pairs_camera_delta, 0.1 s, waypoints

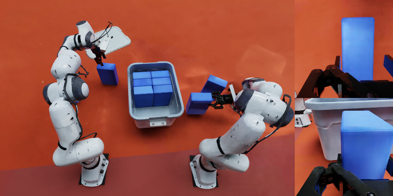R 448 21 1169, -98 8 20, 4 -85 52, 71. L -353 -294 1263, 18 53 83, -10 85 -52, 77. Camera 1210, 3 -52 -86

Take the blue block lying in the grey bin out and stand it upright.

R: position x=+0 y=+0 z=+1 rotation rx=-0.1 ry=+0.5 rz=-0.2 grip=-40 | L: position x=+0 y=+0 z=+0 rotation rx=+0.1 ry=-0.4 rz=+0.0 grip=+1
